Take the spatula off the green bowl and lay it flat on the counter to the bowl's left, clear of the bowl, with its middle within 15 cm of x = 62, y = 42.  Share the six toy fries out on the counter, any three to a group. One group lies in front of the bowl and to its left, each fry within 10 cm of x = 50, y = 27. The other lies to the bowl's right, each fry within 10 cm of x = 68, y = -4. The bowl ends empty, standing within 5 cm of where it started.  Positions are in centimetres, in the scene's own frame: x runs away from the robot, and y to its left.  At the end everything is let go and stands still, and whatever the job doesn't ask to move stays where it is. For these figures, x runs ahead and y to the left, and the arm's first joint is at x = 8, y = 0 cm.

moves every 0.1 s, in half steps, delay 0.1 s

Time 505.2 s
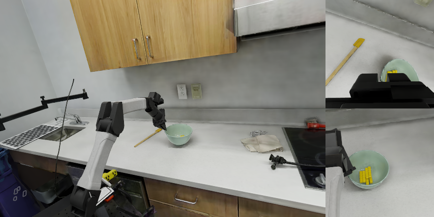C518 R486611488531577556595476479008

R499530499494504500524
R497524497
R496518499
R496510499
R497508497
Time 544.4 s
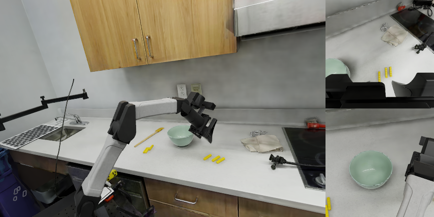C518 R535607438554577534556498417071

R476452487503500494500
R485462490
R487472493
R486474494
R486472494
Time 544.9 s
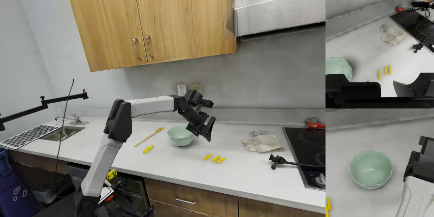C518 R533604437554577534556498417074

R490472496
R494476500
R497488500
hold
R497508500
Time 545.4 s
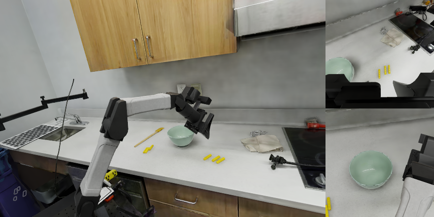C518 R532600436556575535556498417074

R499508501
hold
hold
hold
hold
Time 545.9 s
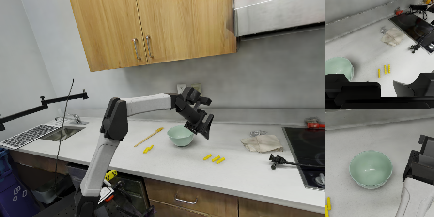C518 R532600436555576535556498417074

hold
hold
hold
hold
hold
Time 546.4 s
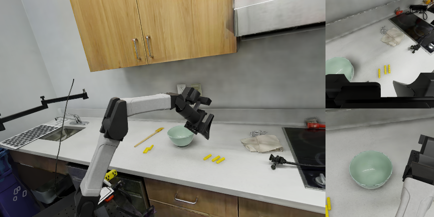C518 R532600436555576535556498417074

hold
hold
hold
hold
hold
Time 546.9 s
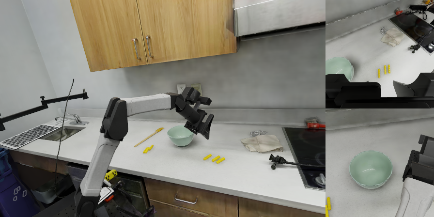C518 R532600436555576535555498417074

done
